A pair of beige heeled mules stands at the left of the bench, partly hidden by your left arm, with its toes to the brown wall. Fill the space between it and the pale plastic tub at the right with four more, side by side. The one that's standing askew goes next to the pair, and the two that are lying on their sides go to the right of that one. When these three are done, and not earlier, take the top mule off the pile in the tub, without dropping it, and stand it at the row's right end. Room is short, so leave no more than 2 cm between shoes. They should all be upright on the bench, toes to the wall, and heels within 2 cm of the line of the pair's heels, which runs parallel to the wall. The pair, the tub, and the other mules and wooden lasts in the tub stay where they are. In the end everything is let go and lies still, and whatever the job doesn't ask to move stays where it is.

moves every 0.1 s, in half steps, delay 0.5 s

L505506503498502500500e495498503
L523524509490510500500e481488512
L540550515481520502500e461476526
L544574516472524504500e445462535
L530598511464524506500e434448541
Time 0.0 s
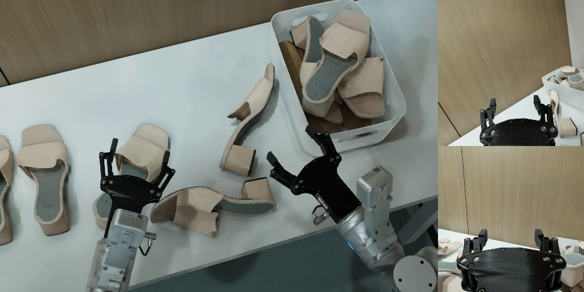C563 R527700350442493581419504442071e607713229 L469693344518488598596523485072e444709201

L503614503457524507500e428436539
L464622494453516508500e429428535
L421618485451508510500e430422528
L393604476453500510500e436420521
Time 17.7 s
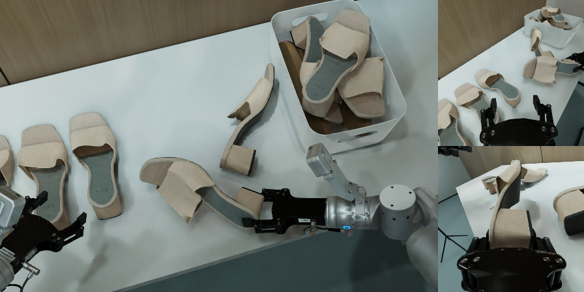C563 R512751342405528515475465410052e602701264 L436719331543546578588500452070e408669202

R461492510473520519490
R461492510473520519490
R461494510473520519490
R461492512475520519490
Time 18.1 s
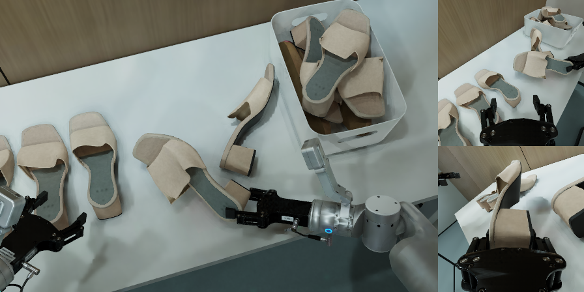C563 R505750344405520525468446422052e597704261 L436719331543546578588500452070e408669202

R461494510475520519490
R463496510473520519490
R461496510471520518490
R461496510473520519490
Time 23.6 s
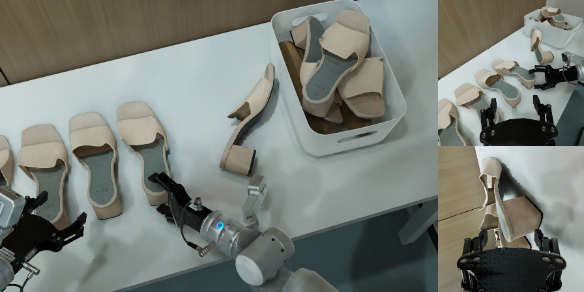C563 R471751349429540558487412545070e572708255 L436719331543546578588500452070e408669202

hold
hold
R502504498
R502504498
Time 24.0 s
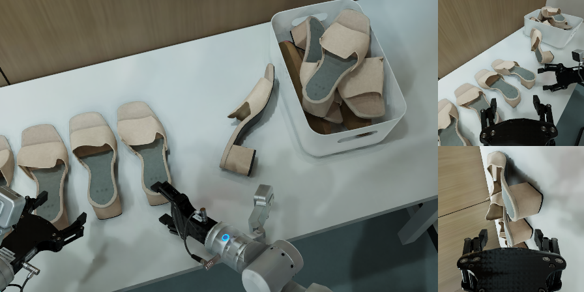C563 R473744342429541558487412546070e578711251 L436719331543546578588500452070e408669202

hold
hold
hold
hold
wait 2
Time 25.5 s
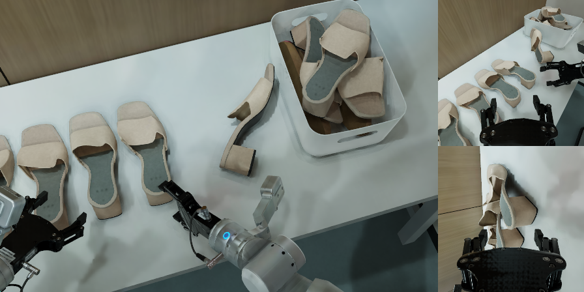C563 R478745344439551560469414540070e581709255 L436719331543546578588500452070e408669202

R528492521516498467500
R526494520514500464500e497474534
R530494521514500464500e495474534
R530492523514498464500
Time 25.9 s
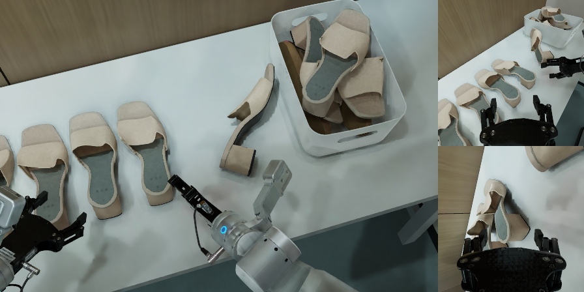C563 R484745348452559565447422533070e582706260 L436719331543546578588500452070e408669202

R530496521512498466500
R528496521512498466500
R528496521514498464500
R526494520514498464500
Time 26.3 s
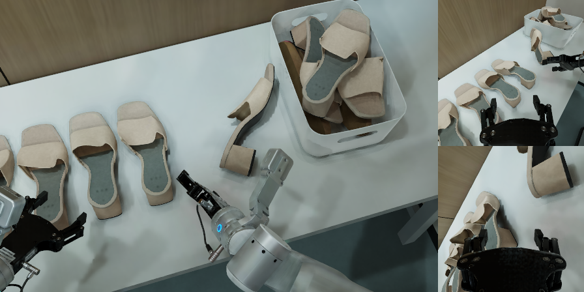C563 R490744351467563571429434525070e582702266 L436719331543546578588500452070e408669202

R527494518512498464500
R523494517511498468500
R519496516510498474500
R516498512509498479500
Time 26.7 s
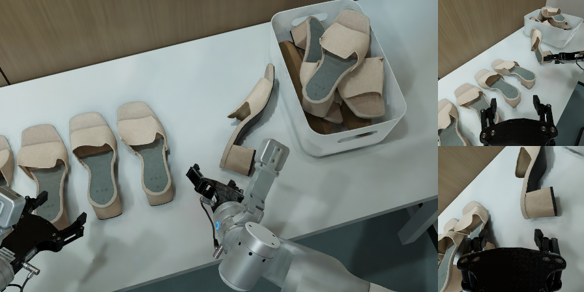C563 R497743355483563576414453519070e581698270 L436719331543546578588500452070e408669202

R507498508505500489500
R505498505503500488500
R508496508505500487500
R510496508505498485500
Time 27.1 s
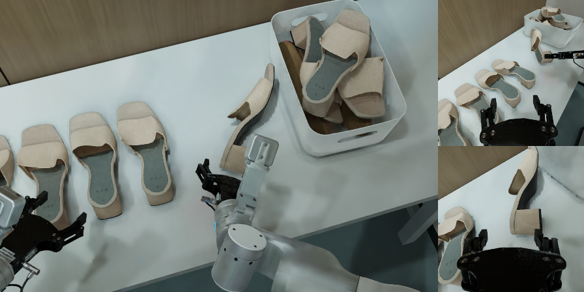C563 R503743359496558581405473515070e578695273 L436719331543546578588500452070e408669202

R510498508506498483500
R508496508505500487500
R503498505504500493500
hold
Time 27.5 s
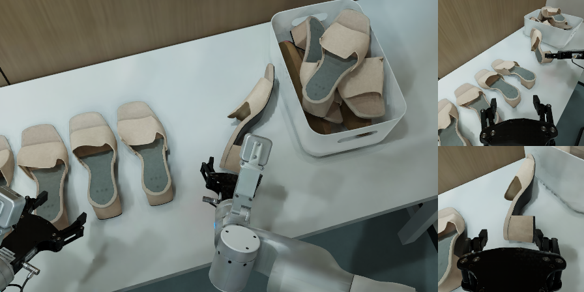C563 R506743360502556583403482514070e577693274 L436719331543546578588500452070e408669202

hold
hold
hold
hold
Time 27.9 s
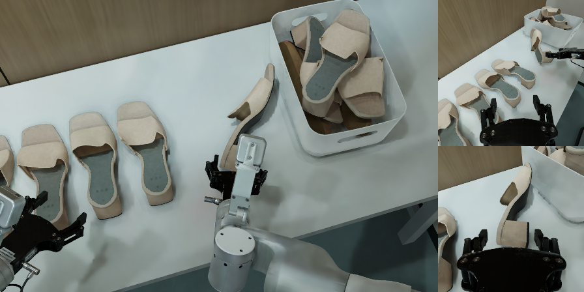C563 R508742361507552585401491514070e575693275 L436719331543546578588500452070e408669202

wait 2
R500526510
R500546516
R505552513
R502538509
R502530509
R502526511
R504524511
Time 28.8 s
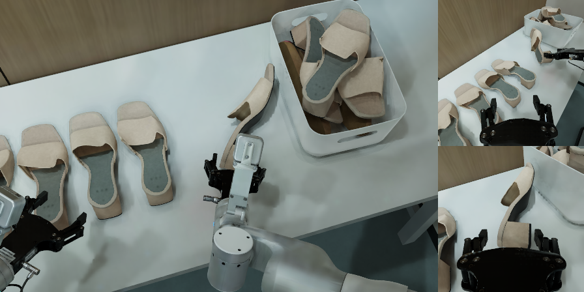C563 R507745363507551586401492513070e574693274 L436719331543546578588500452070e408669202

R502518509
R503514507
R501514506
R502514509
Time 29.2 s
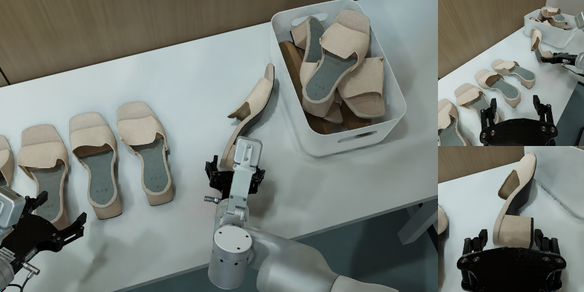C563 R508752366507551586401492513070e570693273 L436719331543546578588500452070e408669202

R502512509
R503508507
R500504502
hold
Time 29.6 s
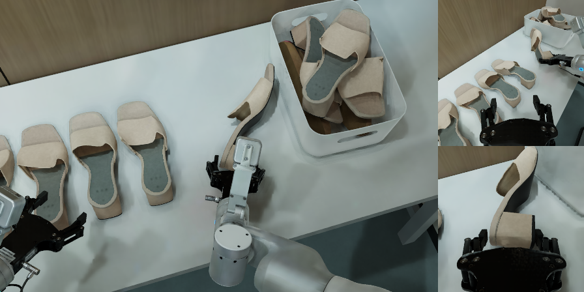C563 R508756368507551586401492513070e567693272 L436719331543546578588500452070e408669202

hold
hold
hold
R500500500500500502460
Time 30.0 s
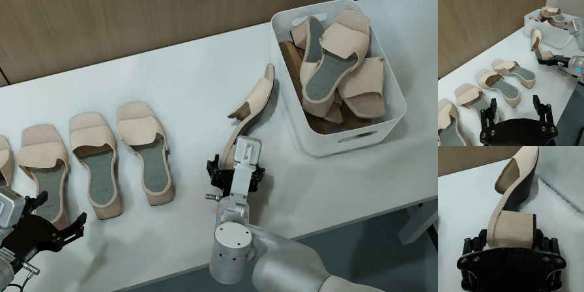C563 R508758369507551586401492513070e565693272 L436719331543546578588500452070e408669202

R500500500500500502460
R502500500500500502460
R502500500500500500460
R502498500500500500460
hold
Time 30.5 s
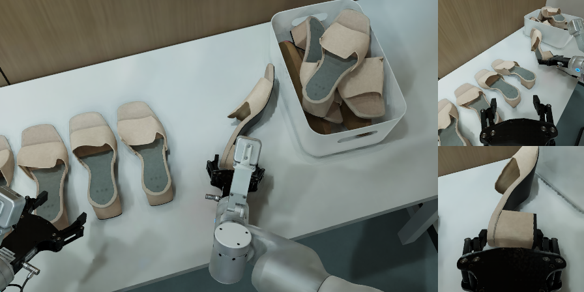C563 R508758369507552585401492513067e565693272 L436719331543546578588500452070e408669202

R500498500
R500496500
R498482498497496516490
R497468497493494531490
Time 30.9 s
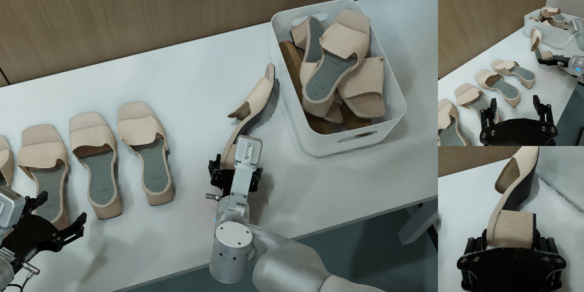C563 R508758369507552585401491513062e565693272 L436719331543546578588500452070e408669202

R504458501492494535490
R500456500492494537490
R498454500494494538490
R500456498494494538490
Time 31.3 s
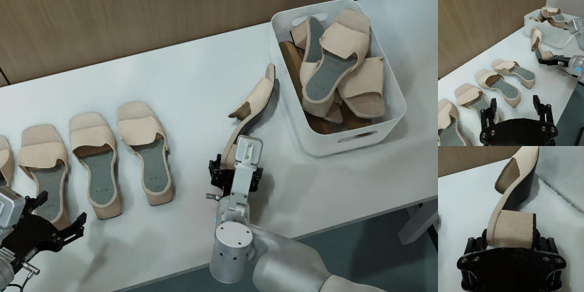C563 R508757369505552585401489513062e567693272 L436719331543546578588500452070e408669202

R498460498492494537490
R500464498492494535490
R499468496494494536490
R501472494494494538490
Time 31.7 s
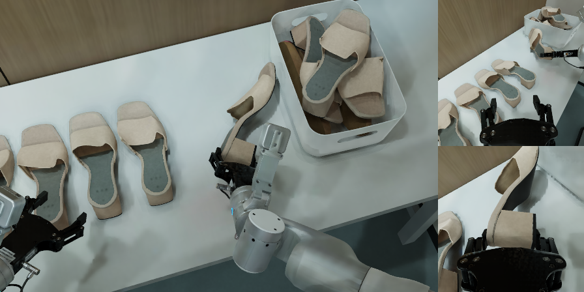C563 R507749368488556582407465510062e582695273 L436719331543546578588500452070e408669202

R500478492492494537490
R502480492492494535490
R498484489492494535490
R500488490492494537490
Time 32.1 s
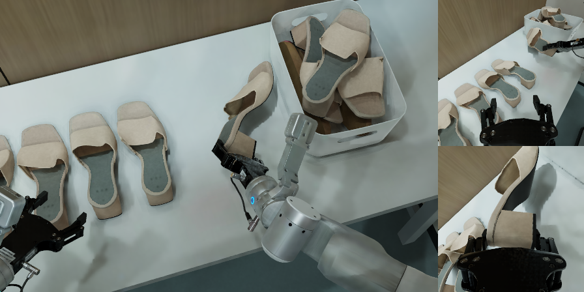C563 R506742368469555577419442509062e592696272 L436719331543546578588500452070e408669202

R498494489492494537490
R500498490494496536490
R501504488492496535490
R499510485490494535490
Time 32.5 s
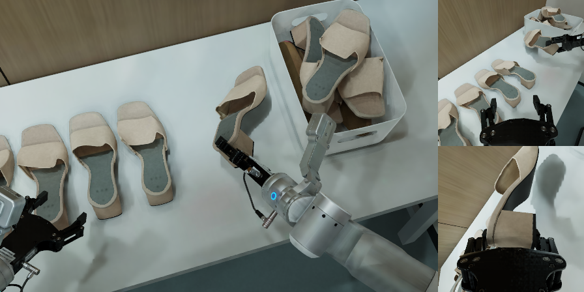C563 R506737366452549573436423509062e599698268 L436719331543546578588500452070e408669202

R501510488493494533490
R501510488493496531490
R498510489495498523490
R496508489495496523490
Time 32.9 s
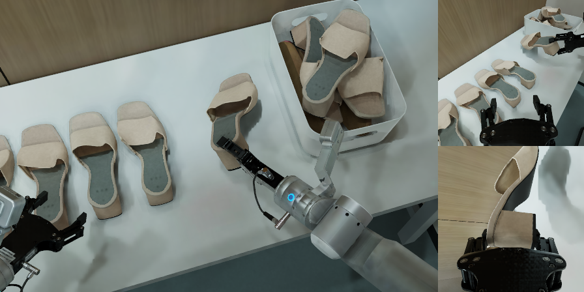C563 R504736363437537568459410511062e603701263 L436719331543546578588500452070e408669202

R494506489494496527490
R496508491493496523490
R497506495495498511490
hold
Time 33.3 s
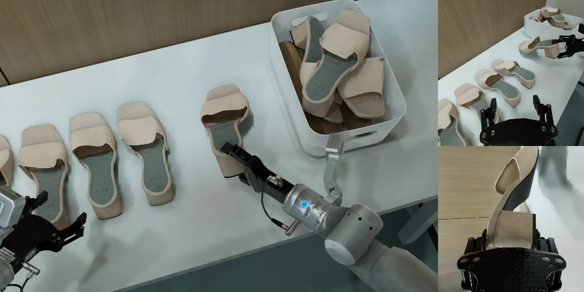C563 R504737361427525564480403514062e603703260 L436719331543546578588500452070e408669202

R498496500
R498496500
R498496502
R498494502
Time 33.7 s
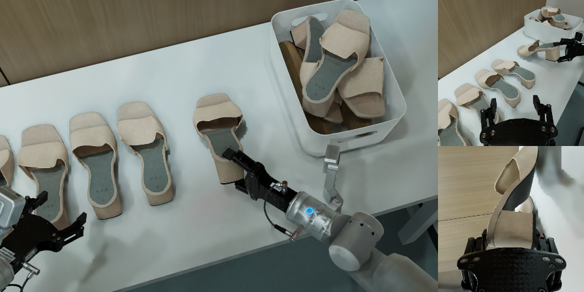C563 R504739359422516561494402518062e602705258 L436719331543546578588500452070e408669202

hold
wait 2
R470502506500498500490
R443504508498494500490
R437504507498494500490
